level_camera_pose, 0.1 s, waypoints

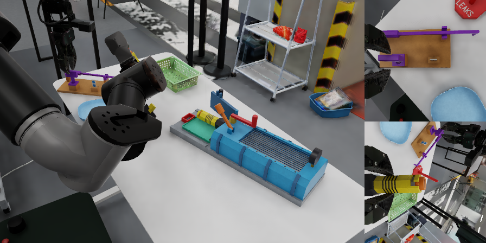R -134 500 953, -10 38 92, 86 -43 27, 33. L -448 621 1198, -1 100 -1, -19 -1 -98, 32. Camera 722, 0 59 81, 100 0 0
R466625488490538592586457527033 L388655550499600499481499402032

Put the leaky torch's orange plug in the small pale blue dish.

R466625488490538592586457527000 L393646546507600498473500404033
